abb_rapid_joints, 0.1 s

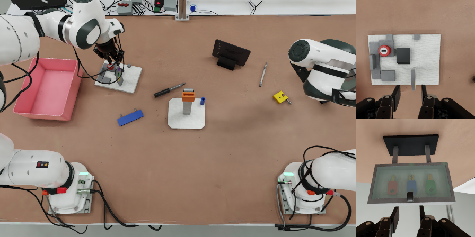R joints 9 -19 2 -151 -67 119 -57, 447 -622 280, 29 -76 -58, 93 36 0, 37. L joints -1 8 -20 -124 5 131 -10, 517 338 181, 0 0 -100, -23 -97 0, 37. Camera -96 30 1036, 36 0 -93, 0 -100 0
T_ROB_R: MoveAbsJ [9.0,-18.9,2.5,-151.1,-66.7,119.0,-56.6], vmax, fine, tool0;
T_ROB_R: g_MoveTo 37.0;
T_ROB_L: MoveAbsJ [-1.3,7.6,-20.4,-124.0,4.6,130.9,-10.1], vmax, fine, tool0;
T_ROB_L: g_MoveTo 37.3;

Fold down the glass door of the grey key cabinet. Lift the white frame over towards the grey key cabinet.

T_ROB_R: MoveAbsJ [6.3,-16.6,0.9,-151.4,-70.9,122.4,-54.6], vmax, fine, tool0;
T_ROB_R: g_MoveTo 36.5;
T_ROB_L: MoveAbsJ [-1.4,10.4,-20.2,-125.2,6.2,134.8,-11.3], vmax, fine, tool0;
T_ROB_L: g_MoveTo 37.0;
